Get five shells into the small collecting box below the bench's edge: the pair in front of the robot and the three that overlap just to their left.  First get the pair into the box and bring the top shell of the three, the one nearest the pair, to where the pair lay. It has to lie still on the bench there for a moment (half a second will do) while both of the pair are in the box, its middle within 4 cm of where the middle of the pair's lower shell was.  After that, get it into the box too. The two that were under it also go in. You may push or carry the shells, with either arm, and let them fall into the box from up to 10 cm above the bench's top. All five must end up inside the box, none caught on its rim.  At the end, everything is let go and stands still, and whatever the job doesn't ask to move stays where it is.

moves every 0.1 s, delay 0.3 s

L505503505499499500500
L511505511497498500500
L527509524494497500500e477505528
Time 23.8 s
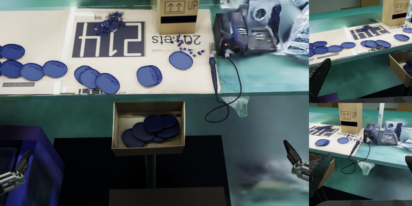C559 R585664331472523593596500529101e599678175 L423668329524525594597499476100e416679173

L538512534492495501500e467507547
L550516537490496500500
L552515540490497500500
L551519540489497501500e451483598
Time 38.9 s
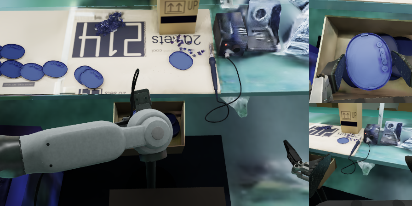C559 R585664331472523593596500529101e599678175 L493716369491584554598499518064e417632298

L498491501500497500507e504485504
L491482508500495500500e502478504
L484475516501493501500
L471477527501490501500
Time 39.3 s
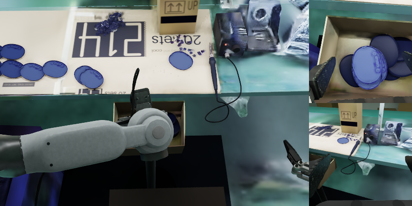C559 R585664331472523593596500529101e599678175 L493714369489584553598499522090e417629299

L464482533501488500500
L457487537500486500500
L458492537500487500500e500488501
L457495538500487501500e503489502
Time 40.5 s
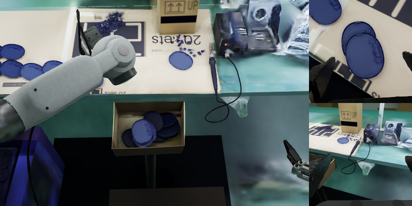C559 R585664331472523593596500529101e599678175 L452705405467584544579499562090e421622302

L498502501
L500503499
L500503499
L500503499
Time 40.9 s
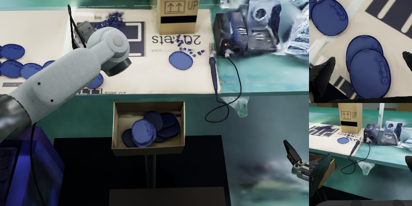C559 R585664331472523593596500529101e599678175 L448706407465584542576499565090e424623303

hold
hold
hold
hold
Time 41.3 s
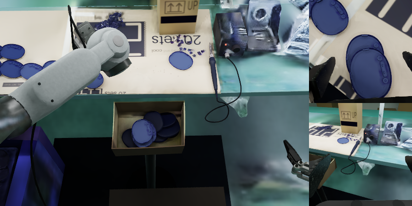C559 R585664331472523593596500529101e599678175 L449706407465584542576499565090e424623303

L500504500
L500508500
L499512500
L498515500
L498513500500500501494
L498511500500500501494
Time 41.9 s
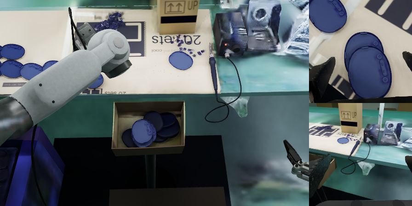C559 R585664331472523593596500529101e599678175 L449709407466584541576499565090e425625303

L498504500501500501485
L497500499500500501488
L498498499500501500463
L498499499500500500469
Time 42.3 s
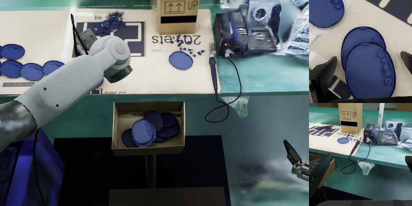C559 R585664331472523593596500529101e599678175 L449713407465584542576499565082e425626303

L499501499500500500479
L499500499500500500482
L499500499500500500482
L499500499500500500482
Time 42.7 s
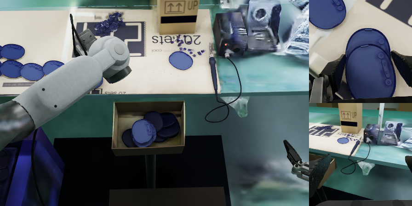C559 R585664331472523593596500529101e599678175 L448712407465584542576499565064e424626302

L501495499500501500490
L502490500500502500490
L515483500500505500490
L527478500500507501490
L544482495500510500490
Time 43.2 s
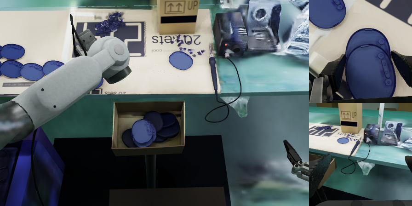C559 R585664331472523593596500529101e599678175 L449711407466584542577499563064e425625303

L555487491500512500490
L555495482500513500490
L553498476501513500490
L544503466501513501490
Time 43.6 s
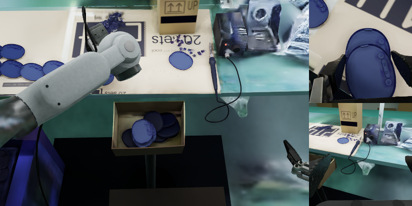C559 R585664331472523593596500529101e599678175 L464705405472584546584499553064e426623303

L540506459500513501490e492506497
L529511452500513501490e484507495
L522515448500512500490
L512519451499511500490
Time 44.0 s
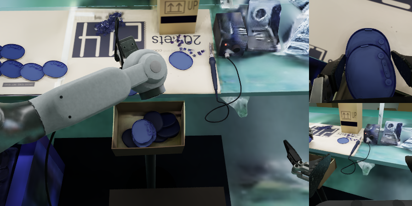C559 R585664331472523593596500529101e599678175 L484706394480584551593499537064e426623303

L506520456499510500490
L501517470500507501490
L501513481499505501490
L500506492
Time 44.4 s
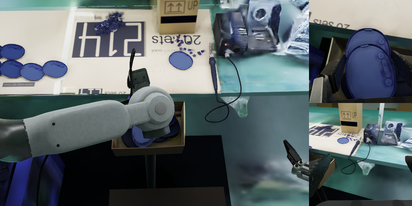C559 R585664331472523593596500529101e599678175 L491712376488584554597499523064e420625301

L498502498
hold
hold
L499500500501501500535
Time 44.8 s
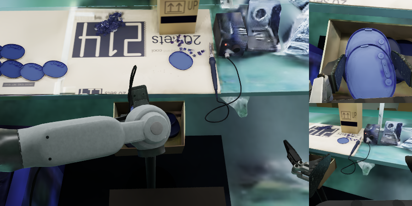C559 R585664331472523593596500529101e599678175 L491716371490584553598499519064e417627299

L499499500501501500535
L499495499500500500529
L499490499500501500510
L498475499500502500500e493479499
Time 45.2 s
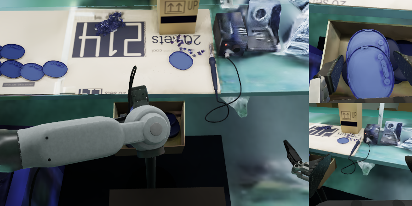C559 R585664331472523593596500529101e599678175 L491716371490584554598499519088e417626299

L496464499501503500500e489472497
L492453496502505500500
L488452489501505500500
L491462492501504500500
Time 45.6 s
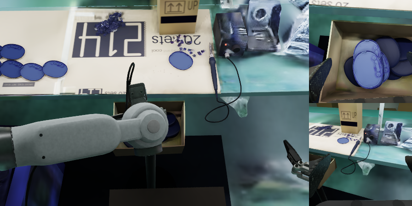C559 R585664331472523593596500529101e599678175 L491708370492584554599499516098e414621298

L494475494501503500500
L496489496
L499495499e498492498
L500498500e500493500
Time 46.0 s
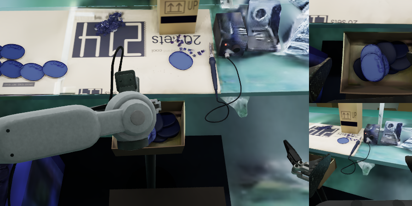C559 R585664331472523593596500529101e599678175 L487695366494584554599500510098e408613295

L501498501
L501498500
L501498500
hold
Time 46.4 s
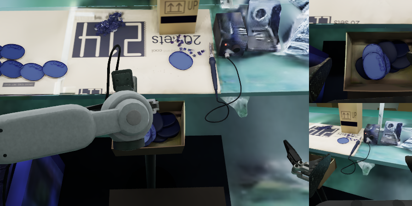C559 R585664331472523593596500529101e599678175 L486694366494584554599500510098e407611294

hold
hold
hold
hold
hold
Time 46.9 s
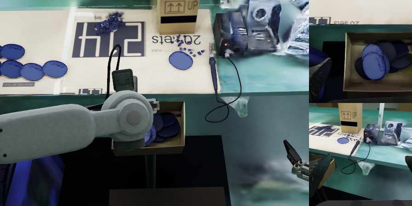C559 R585664331472523593596500529101e599678175 L486693366495584554599500510098e407611294

hold
hold
hold
hold
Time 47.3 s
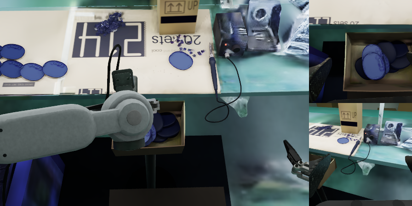C559 R585664331472523593596500529101e599678175 L486693366495584554599500510098e407611294

hold
hold
hold
hold
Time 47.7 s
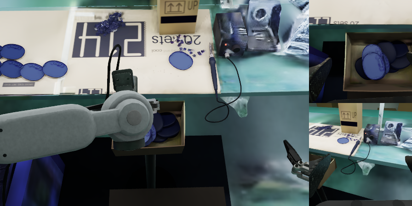C559 R585664331472523593596500529101e599678175 L486693366495584554599500510098e407611294

hold
hold
hold
hold
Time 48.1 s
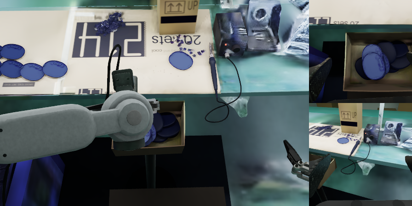C559 R585664331472523593596500529101e599678175 L486693366495584554599500510098e407611294

done
